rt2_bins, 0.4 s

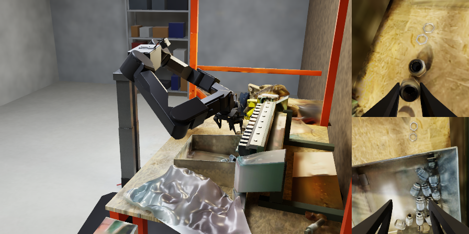R 536 -135 186, 8 20 -98, 93 -36 0, 52. L 611 124 55, 25 -60 -76, -97 -12 -22, 29. Base. Camera 535 -1682 797, -15 93 -34, 99 16 0

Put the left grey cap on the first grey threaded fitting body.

0 128 128 128 128 128 128 122 129 127 127 144 149 129 255 128 128 128
